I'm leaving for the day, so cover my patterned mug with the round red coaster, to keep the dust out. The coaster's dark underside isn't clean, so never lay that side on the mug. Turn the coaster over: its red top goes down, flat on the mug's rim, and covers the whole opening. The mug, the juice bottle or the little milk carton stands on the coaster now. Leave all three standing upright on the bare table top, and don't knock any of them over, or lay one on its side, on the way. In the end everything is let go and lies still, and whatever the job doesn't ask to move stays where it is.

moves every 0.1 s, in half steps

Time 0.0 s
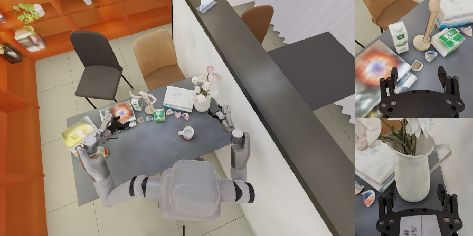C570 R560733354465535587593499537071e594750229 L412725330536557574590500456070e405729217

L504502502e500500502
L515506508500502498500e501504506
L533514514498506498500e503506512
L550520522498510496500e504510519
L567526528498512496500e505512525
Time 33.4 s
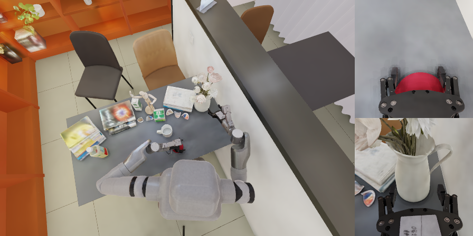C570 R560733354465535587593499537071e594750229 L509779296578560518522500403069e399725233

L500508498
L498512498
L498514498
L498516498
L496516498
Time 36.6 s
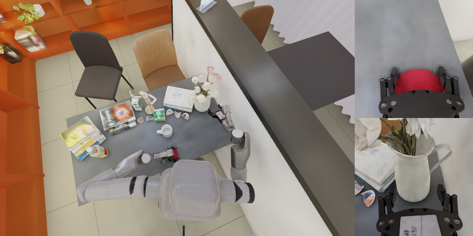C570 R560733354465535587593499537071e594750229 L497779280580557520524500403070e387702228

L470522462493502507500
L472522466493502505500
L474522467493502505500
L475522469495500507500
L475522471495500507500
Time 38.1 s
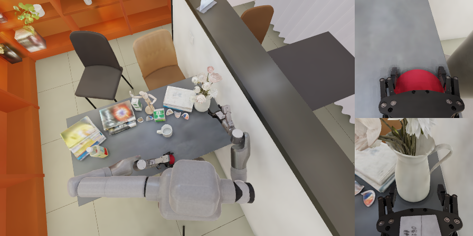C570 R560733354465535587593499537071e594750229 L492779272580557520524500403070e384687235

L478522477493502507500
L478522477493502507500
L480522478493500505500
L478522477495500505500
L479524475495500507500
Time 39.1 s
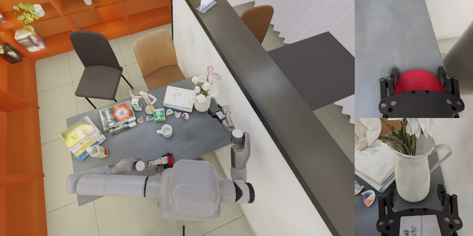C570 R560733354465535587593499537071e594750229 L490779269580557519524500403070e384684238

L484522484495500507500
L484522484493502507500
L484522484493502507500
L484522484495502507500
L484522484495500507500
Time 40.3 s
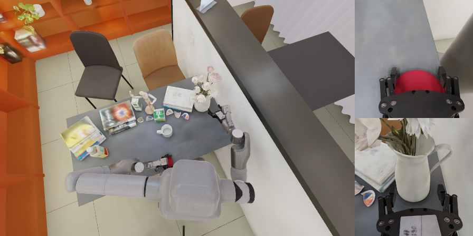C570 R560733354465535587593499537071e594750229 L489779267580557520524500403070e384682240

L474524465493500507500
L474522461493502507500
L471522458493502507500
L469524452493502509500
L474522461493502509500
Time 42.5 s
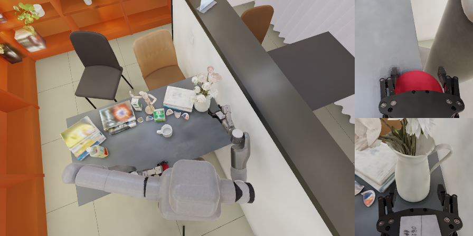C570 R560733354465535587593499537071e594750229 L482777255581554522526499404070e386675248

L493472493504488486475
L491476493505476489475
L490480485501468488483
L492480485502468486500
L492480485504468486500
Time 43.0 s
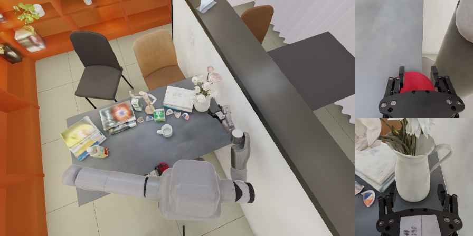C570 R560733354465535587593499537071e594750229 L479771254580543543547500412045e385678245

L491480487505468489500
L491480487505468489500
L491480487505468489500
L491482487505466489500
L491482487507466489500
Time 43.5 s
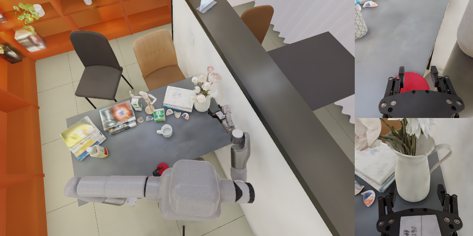C570 R560733354465535587593499537071e594750229 L477765252567531567570501429045e385686233

L491480487507468491500
L491480489509468491500
L495490491479468459500
L499500494448472427500
L500498500441474417500
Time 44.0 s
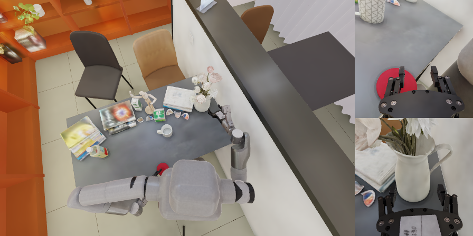C570 R560733354465535587593499537071e594750229 L476763250557526578580460455045e386692221

L494496503443474419500
L500494504468484450500
L489490505456474432500e504480466
L485488506438466410500e501488492
L487484511426460389500
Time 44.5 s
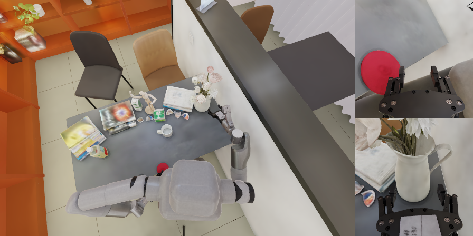C570 R560733354465535587593499537071e594750229 L478765248560529575562424481045e387691217

L484480514415450369500
L474478515433444387500
L459474519454436408500
L450482516475436435500e521518438
L455498503490452467500e523520440
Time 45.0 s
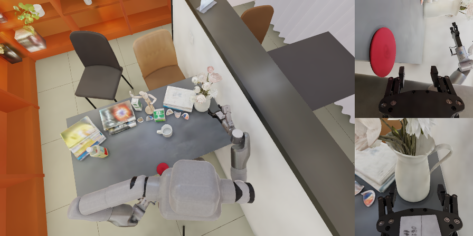C570 R560733354465535587593499537071e594750229 L474765247551523583513403519045e389693211

L482512486499476492500
L490514485502484500500
L490516483500484500500
L492514485500486500500
L492512485500488500500
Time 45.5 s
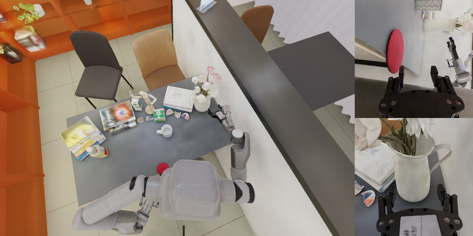C570 R560733354465535587593499537071e594750229 L471768244539521590509402520045e394696200

L495508489500492500500
L495508491500494500500
L495508491500492500500
L495508491500492500500
L495506491500492500500
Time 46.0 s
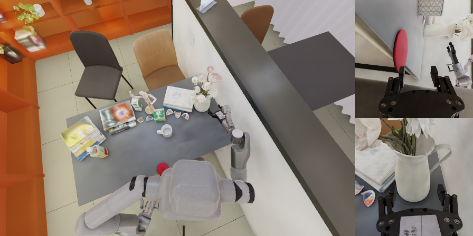C570 R560733354465535587593499537071e594750229 L470770241533521592507402520045e398697195

L495506491500492500500e519496472
L495506493500492500500e519494472
L493508493500494500500
L495506493500494500500
L495506495
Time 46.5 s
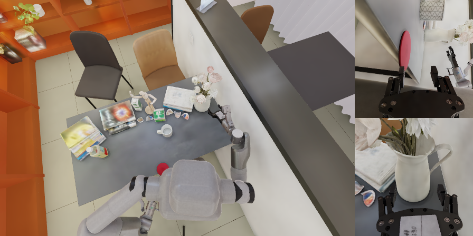C570 R560733354465535587593499537071e594750229 L469771240528521594506402520045e401697190

L496504496500494500500
L496504496e517496478
L498506496500494500500e521496474
L495508495500492500500
L496508496500492500500
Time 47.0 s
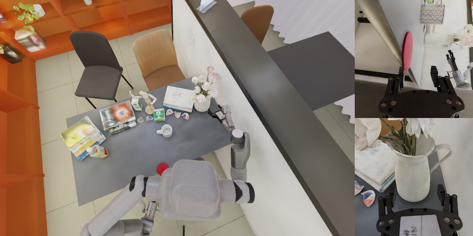C570 R560733354465535587593499537071e594750229 L468772238523521595504402520045e405697186

L498508496500494500500
L498508498500494500500
L498504500
Le509496491
Le507496493
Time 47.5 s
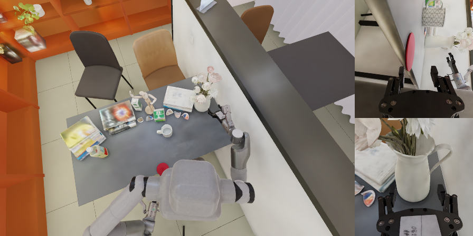C570 R560733354465535587593499537071e594750229 L468773238521521596504402520045e407697184

hold
hold
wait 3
L503510510500500500509
L504518517500500500509
L506520521502500500507
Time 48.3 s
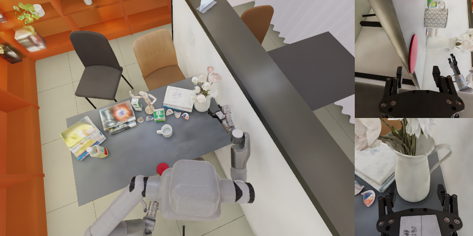C570 R560733354465535587593499537071e594750229 L468776240520521596504402521053e408699184

L505512513
L504502517
L505496523e502496496
L507492527e502496496
L502496516500498500460
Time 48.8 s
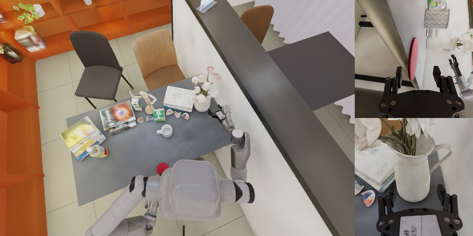C570 R560733354465535587593499537071e594750229 L469776244520521596504402520049e409700183

L502498504500500500460
L500498500500500500460
L500498500500500500476
L500500500500500500490
hold
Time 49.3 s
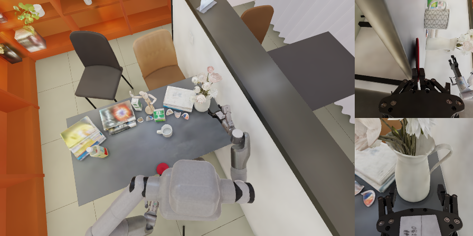C570 R560733354465535587593499537071e594750229 L469776245520521596504402520004e408699184

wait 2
L502472514504500498497
L507444529508500499497
L507436559511514509497
L504440583514526518497
L501436597518530522497
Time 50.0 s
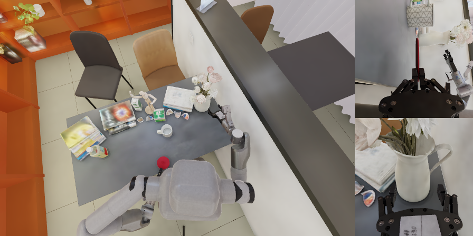C570 R560733354465535587593499537071e594750229 L471764258529516594514402512004e399695194

L503436597518530522497
L505436595520530520497
L507436593520532518497
L509436594520532518497e453456678
L509436592522532519497e477446717
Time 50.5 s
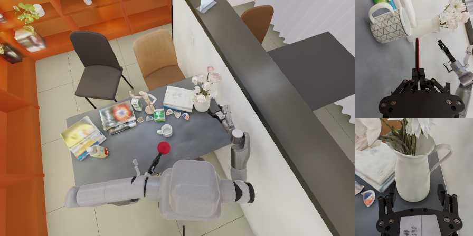C570 R560733354465535587593499537071e594750229 L470751279548510587532405493003e385687224

L514434590524532519497
L516436590524534519497
L512460554541524545497
L506482519560512573497e487482436
L493496507571500585497e477506405
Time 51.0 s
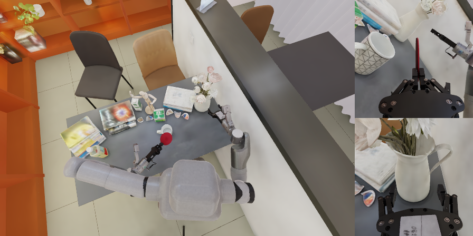C570 R560733354465535587593499537071e594750229 L474741294565506575553425461003e387673253

L491492511585498599497e482508413
L488486513603500615497e486508426
L486480516622500631497e489506438
L481470522640500645497e492504449
L477458527659502655497e495502459
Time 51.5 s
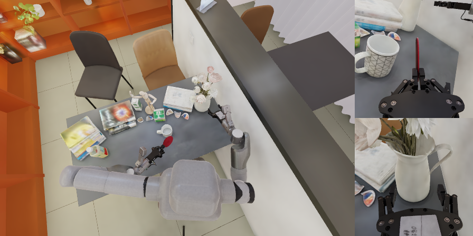C570 R560733354465535587593499537071e594750229 L476748291568517571572467439003e386672245

L472444535674504663497e496502467
L471430539684508666497e497502475
L473418539688512667497e498502482
L479412538684516662497
L489418529668518650497
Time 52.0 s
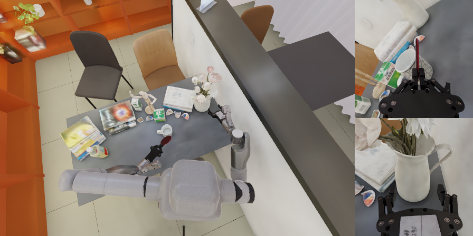C570 R560733354465535587593499537071e594750229 L473747294562516577546572448003e385673242

L496432518649518638497
L497452522606510595497
L499472530564502554497
L498500532519498512497
L501512528
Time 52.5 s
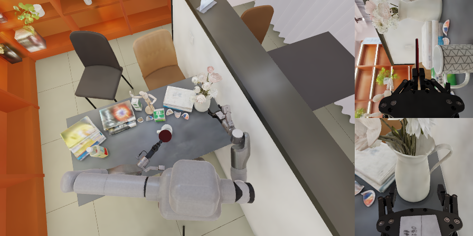C570 R560733354465535587593499537071e594750229 L473742299561504579498600497003e385677240

L501514528504498498497
L499512526
L499512524
L500508520
L500506518
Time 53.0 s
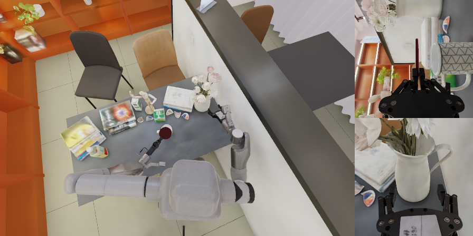C570 R560733354465535587593499537071e594750229 L473746304560502580499600498003e384682238

L500506518
L500508518502498498497
L500508516
L500506514
L500504514
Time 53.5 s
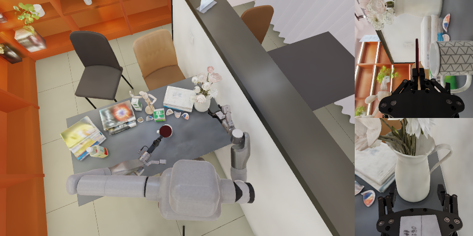C570 R560733354465535587593499537071e594750229 L473747308560501580499600499003e384686237

L500504514
L501504512
L501504510
L501504510502498500497
L501504510
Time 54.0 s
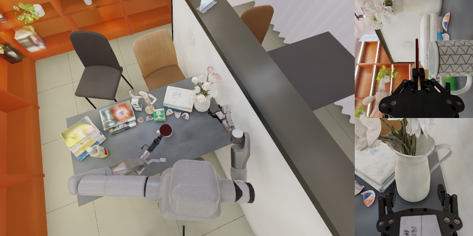C570 R560733354465535587593499537071e594750229 L473749310559501580499600499003e385688237

L499504510
L499502510
L499502508
L501504508
L501504510
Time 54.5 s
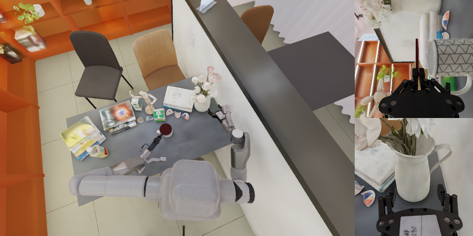C570 R560733354465535587593499537071e594750229 L473750312559501581499600499003e385690236

L501502510
L499502510
L499504508500498498497
L499502506
hold
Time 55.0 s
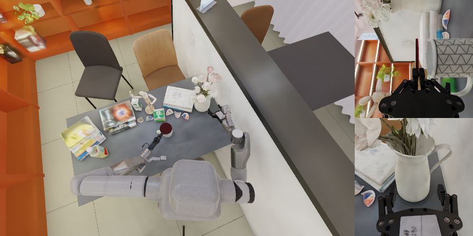C570 R560733354465535587593499537071e594750229 L473750313559501581500600499003e385692236

hold
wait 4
L500512498
L503524494
L503530492
L503524492
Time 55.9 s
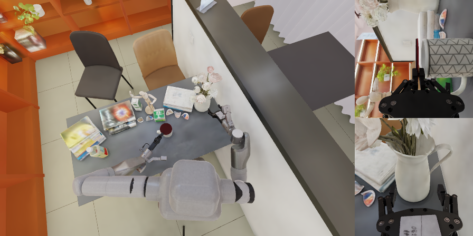C570 R560733354465535587593499537071e594750229 L473754313558500581500600500003e386696235

L501518494
L500514496
L500510496500500500514
L502506496500500500510
L500504496500502500508
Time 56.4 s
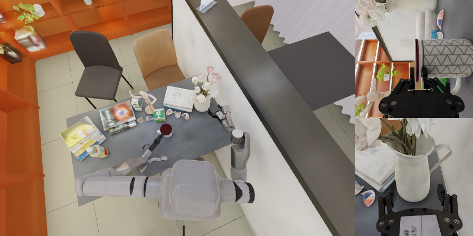C570 R560733354465535587593499537071e594750229 L473756313558500581500600500012e386698235

L500502496
hold
hold
L493502489
L486500480
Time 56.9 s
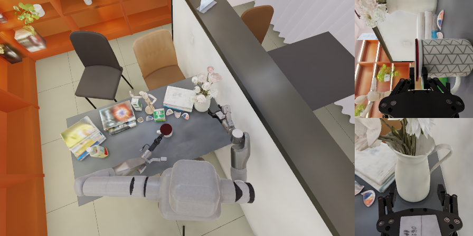C570 R560733354465535587593499537071e594750229 L472756312559499581500600501012e386696235

L481502474
L472478463498500502540
L465454452498500502540
L464442445498500502540
L464444445498500502527
